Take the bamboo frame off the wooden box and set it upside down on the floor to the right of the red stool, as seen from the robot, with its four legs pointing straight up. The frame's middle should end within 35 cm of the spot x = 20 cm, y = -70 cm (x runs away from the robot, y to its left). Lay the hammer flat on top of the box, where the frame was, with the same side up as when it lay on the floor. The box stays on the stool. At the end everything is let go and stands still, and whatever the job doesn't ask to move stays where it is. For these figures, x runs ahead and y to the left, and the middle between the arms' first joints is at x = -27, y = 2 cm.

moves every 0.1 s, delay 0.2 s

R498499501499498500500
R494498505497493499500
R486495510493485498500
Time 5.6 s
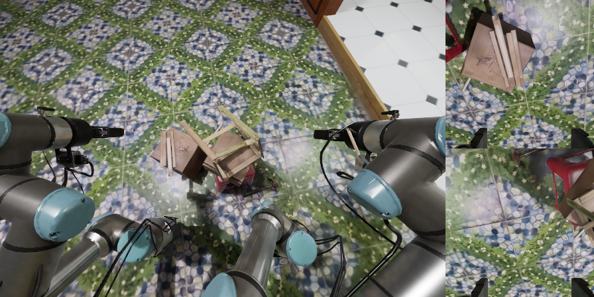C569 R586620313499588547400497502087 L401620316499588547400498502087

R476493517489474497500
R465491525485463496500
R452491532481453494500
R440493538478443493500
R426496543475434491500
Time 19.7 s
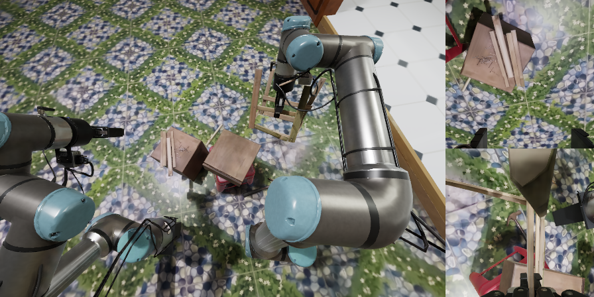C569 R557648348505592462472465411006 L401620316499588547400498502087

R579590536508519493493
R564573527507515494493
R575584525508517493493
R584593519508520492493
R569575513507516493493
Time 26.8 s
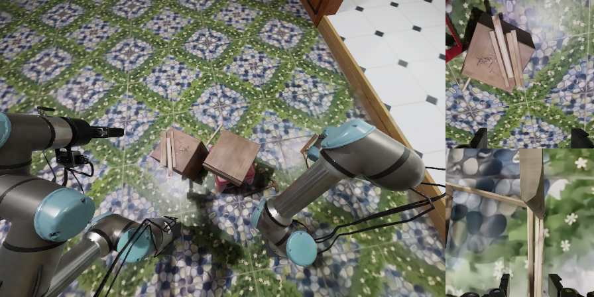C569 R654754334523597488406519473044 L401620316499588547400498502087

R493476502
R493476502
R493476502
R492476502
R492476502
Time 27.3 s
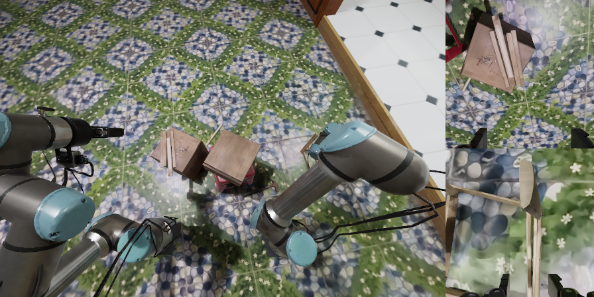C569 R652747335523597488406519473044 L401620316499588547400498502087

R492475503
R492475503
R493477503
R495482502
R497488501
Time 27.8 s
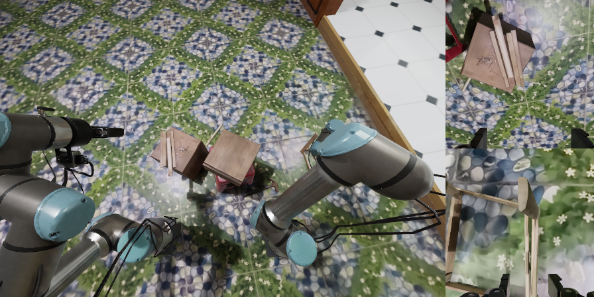C569 R650740336522597488406518473044 L401620316499588547400498502087

R498492501
R499495500
R499497500
R499498500
hold
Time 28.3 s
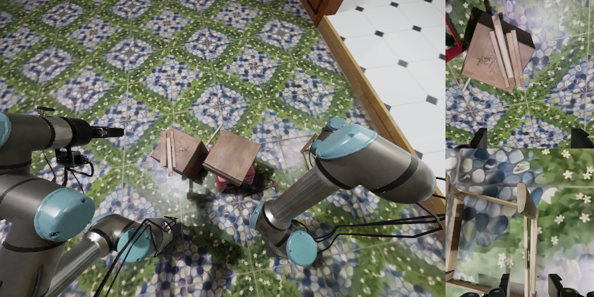C569 R649738336522597488406518473044 L401620316499588547400498502087

hold
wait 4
R498503499500501500500
R494508495501504501500
R487517490501509503500
R478527483502515505500
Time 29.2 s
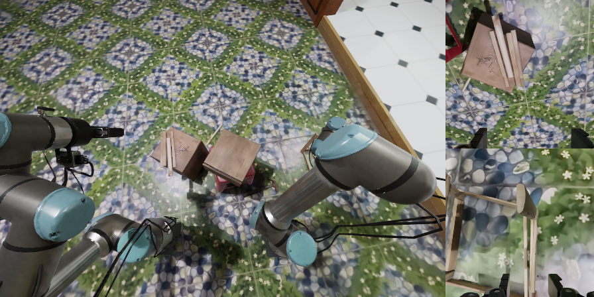C569 R649737336522597488406519473044 L401620316499588547400498502087

R468538475503522507500
R458546467503529509500
R448552460503535511500
R438556454502540513500
R430557449501544514500
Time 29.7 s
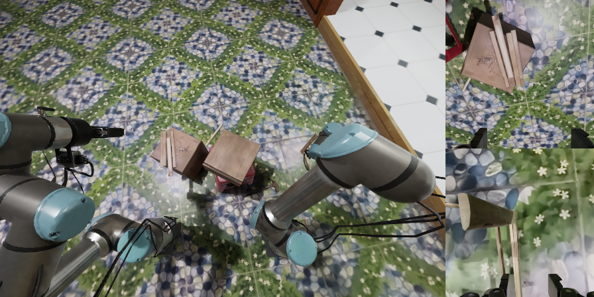C569 R642745330515598487402514490044 L401620316499588547400498502087

R423555445499547514500
R417551443497550515500
R413546442495552515500
R411539443493552515500
R410532444491552515500
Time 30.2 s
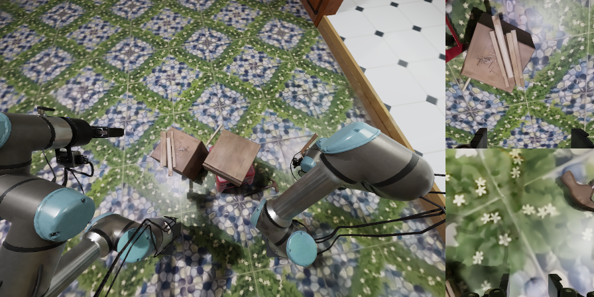C569 R621762315495599485406500534044 L401620316499588547400498502087

R412525447489550514500
R416518451488548514500
R422512456488544512500
R429507462488539511500
R439503468489534510500
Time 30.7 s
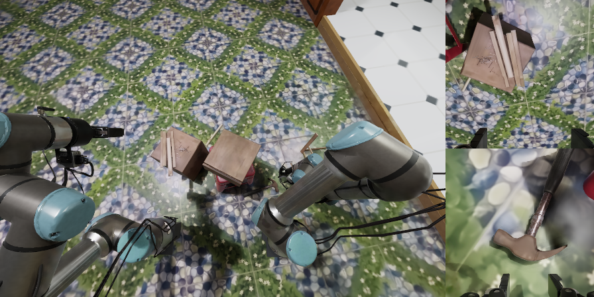C569 R595771298472595485437494577044 L401620316499588547400498502087

R451501475490527508500
R464500482493520506500
R477500488495513504500
R487500493497508502500
R493500497499504501500
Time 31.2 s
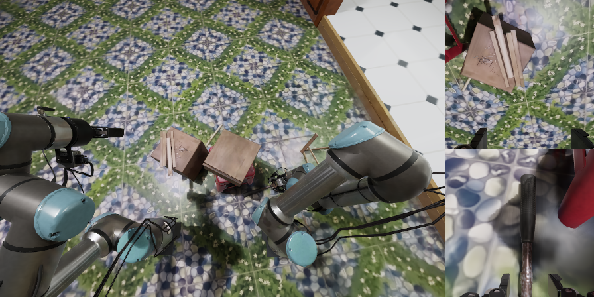C569 R578772289459590487466499594044 L401620316499588547400498502087

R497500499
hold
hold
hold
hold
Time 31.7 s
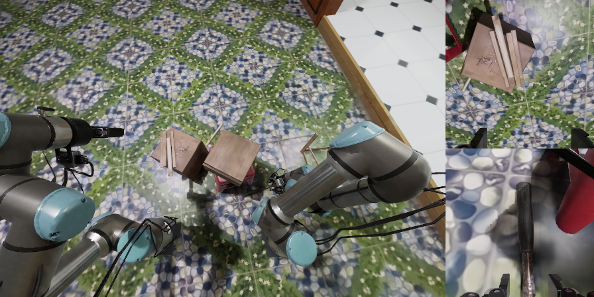C569 R575772288457589487471500596044 L401620316499588547400498502087

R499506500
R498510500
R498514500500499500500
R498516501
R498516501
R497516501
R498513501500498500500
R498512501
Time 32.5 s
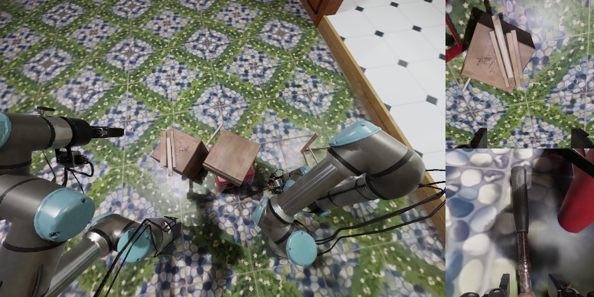C569 R574776287457589487471500596044 L401620316499588547400498502087

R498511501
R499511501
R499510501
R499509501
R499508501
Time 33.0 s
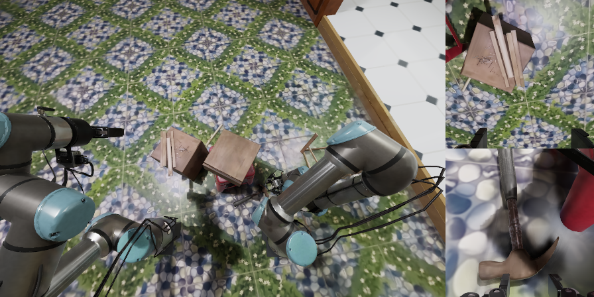C569 R574780287457589487470500595044 L401620316499588547400498502087

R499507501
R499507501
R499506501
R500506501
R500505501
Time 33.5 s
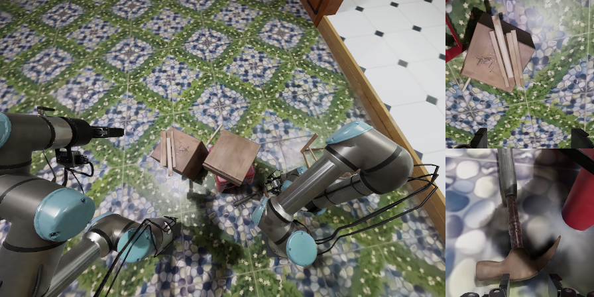C569 R573782287457589486469500595044 L401620316499588547400498502087

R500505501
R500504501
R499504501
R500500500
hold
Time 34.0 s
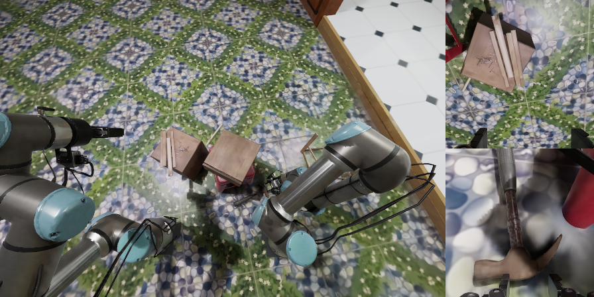C569 R573783288457589487469499595045 L401620316499588547400498502087

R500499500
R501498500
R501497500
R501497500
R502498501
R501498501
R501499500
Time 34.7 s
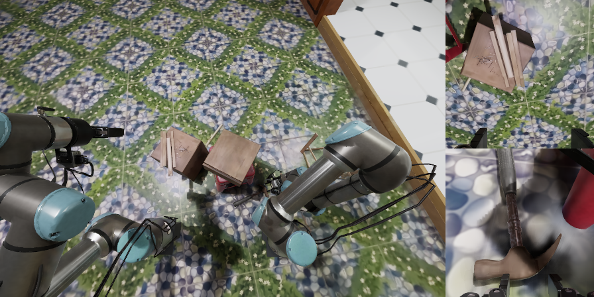C569 R573783287457589486469500595045 L401620316499588547400498502087

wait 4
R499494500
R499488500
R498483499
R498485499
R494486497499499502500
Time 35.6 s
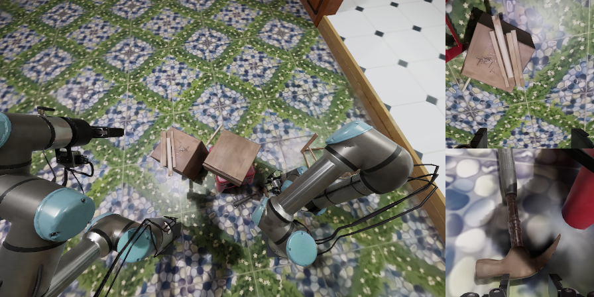C569 R573782288457589486469500595045 L401620316499588547400498502087

R490487494499498503500
R487488493498497505500
R483491491498496506500
R481494489498495507500
R479497488497494507500
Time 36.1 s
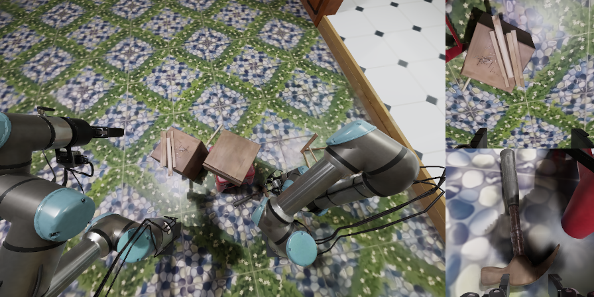C569 R572777286455588485468500595045 L401620316499588547400498502087

R483498491498496505500
R483499490498496506500
R482500490498496506500
R480501489497495507500
R483501490498496505500
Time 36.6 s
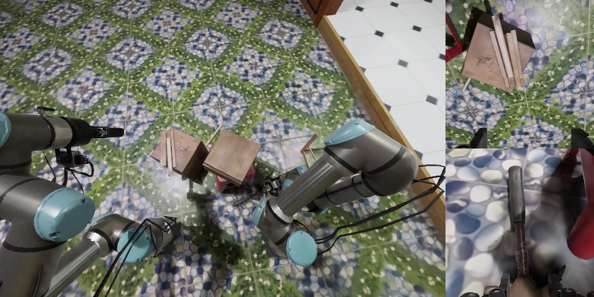C569 R567776283451585481463500593045 L401620316499588547400498502087

R484503491498496505500
R485505492498496504500
R485506492498497504500
R485507492498497504500
R486508493499498503500
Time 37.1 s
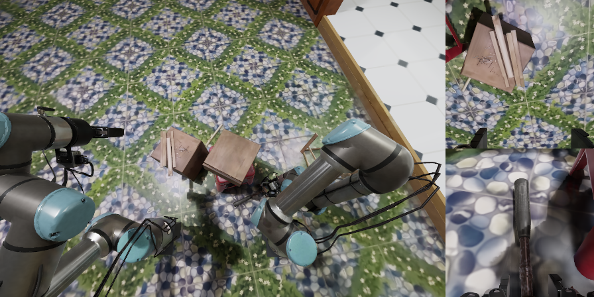C569 R562776280447582477459500591045 L401620316499588547400498502087

R488509494499498503500
R490510496
R492510497
R493510497
R494509498
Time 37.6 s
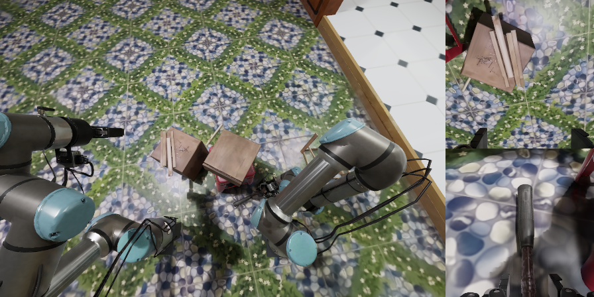C569 R558778278445580474457500590045 L401620316499588547400498502087

R495509498
R495508498
R496507499
R496507499
R497506499
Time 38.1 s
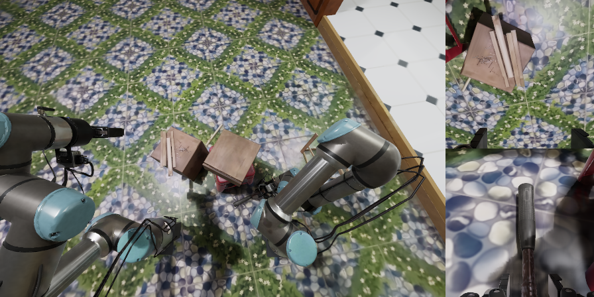C569 R556781277445579474457500590045 L401620316499588547400498502087

R497506499
R497506499
R497505500
R498505500
R498505500
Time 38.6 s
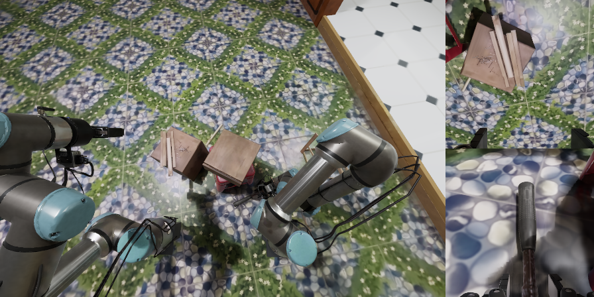C569 R555782277445579474457500590045 L401620316499588547400498502087

R498505500
R498505500
R498505500
R498505500
R498505499
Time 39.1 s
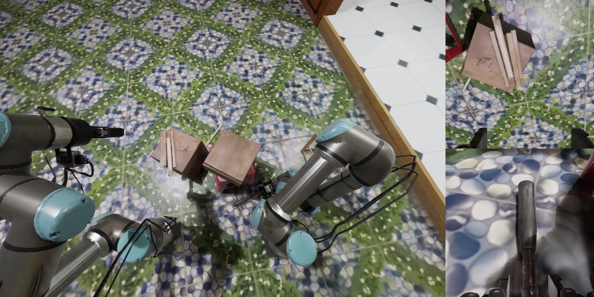C569 R555784276445579474457500590045 L401620316499588547400498502087

R497505499
R498504500
R498503500
R499502500
hold
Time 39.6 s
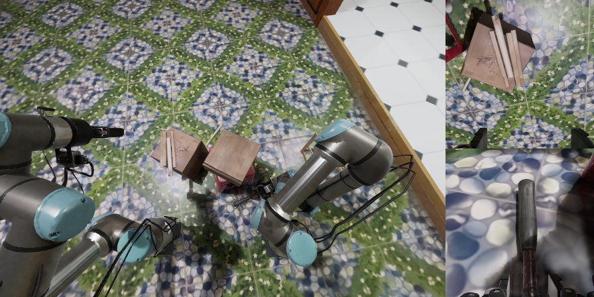C569 R554785276445579474457500590045 L401620316499588547400498502087

hold
hold
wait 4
R500500500500500500460
R500500500500500500460
R500500500500500500460
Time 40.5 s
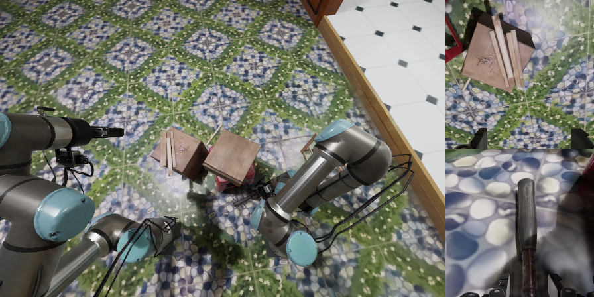C569 R554785276445579474457500590044 L401620316499588547400498502087

hold
R500500500500500500470
R500500500500500500485
R500500500500500500485
R500500500500500500485
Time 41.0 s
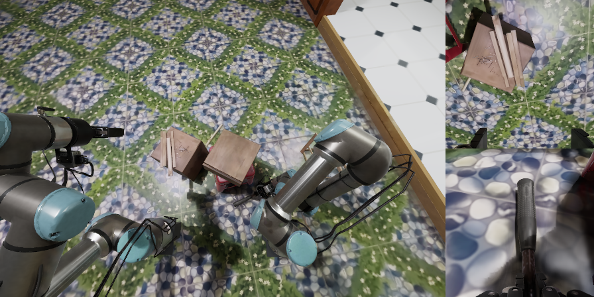C569 R554785276445579474457500590015 L401620316499588547400498502087

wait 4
R500494500
R500488500
R500482500
R500477500
R500475500
R500480499
R499486499
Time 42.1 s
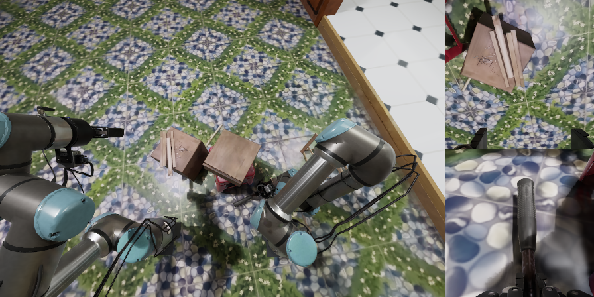C569 R554782276445579474457500590015 L401620316499588547400498502087

R499492499
R499496499
R500498500
hold
hold
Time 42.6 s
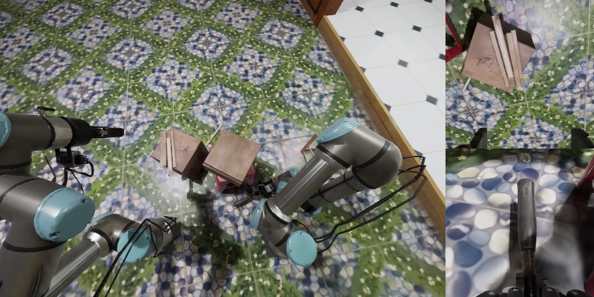C569 R554778276445579474457500590015 L401620316499588547400498502087

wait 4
R500499501
R502496503500499500490
R505490506
R509484510500498501490
R513476514500497500490
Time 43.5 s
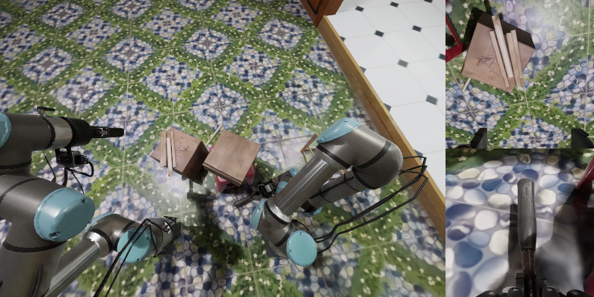C569 R554777276445579474457500590015 L401620316499588547400498502087

R516468517499496501490
R518458519499496500490
R519449521499495500490
R519439521499495500490
R518430520499494501490
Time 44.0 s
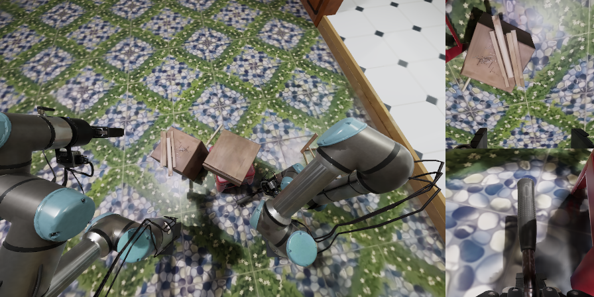C569 R558768281445578471454500589015 L401620316499588547400498502087

R516421518499494501490
R512412514499493501490
R508405509499493501490
R503400503499493501490
R498397496499493501490
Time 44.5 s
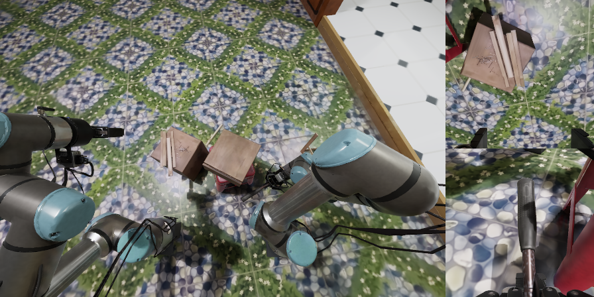C569 R563748286446578468449501586015 L401620316499588547400498502087

R493396490499493501490
R488396483499493501490
R483399477499494500490
R480404472499494500490
R477411468500494500490
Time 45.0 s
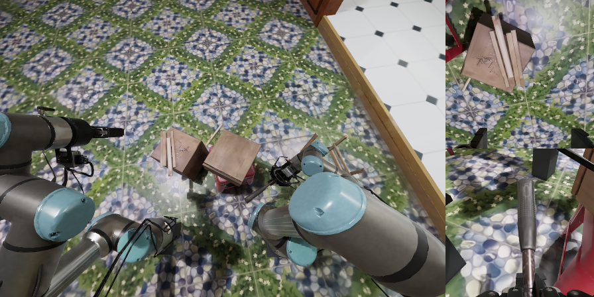C569 R562718285448577463443501582015 L401620316499588547400498502087

R477420467500495501490
R477430467500495501490
R479441469500496501490
R482454474500497500490
R487467480
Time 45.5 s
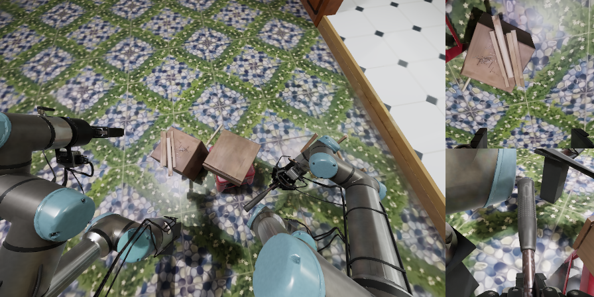C569 R556692276449576460439501579015 L401620316499588547400498502087

R491479487
R495488492
R498493495
R499496497
R500498498
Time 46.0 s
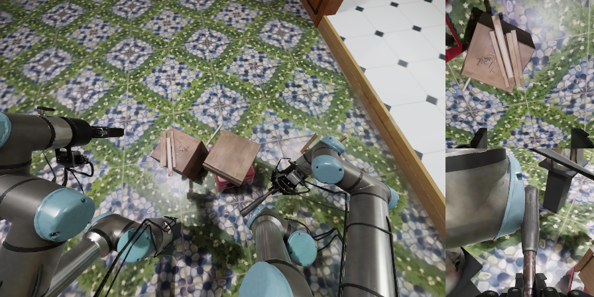C569 R552683270450576459437501578016 L401620316499588547400498502087

R500499498
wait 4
R499500505
R495501523500503498490
R488503549501507496490
R477506581503512494490
R461509606503515494490
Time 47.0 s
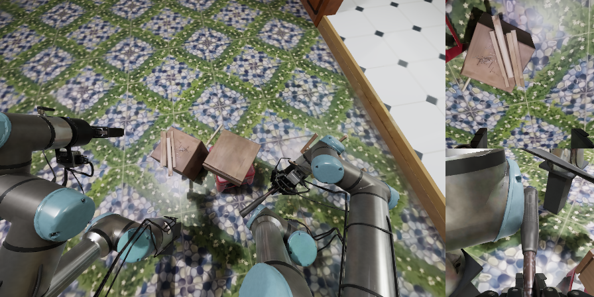C569 R551682271450576459438501578015 L401620316499588547400498502087

R442512622504518496490
R448510599503514497490
R434511598502514500490
R426511591501513502490
R422510583501512503490
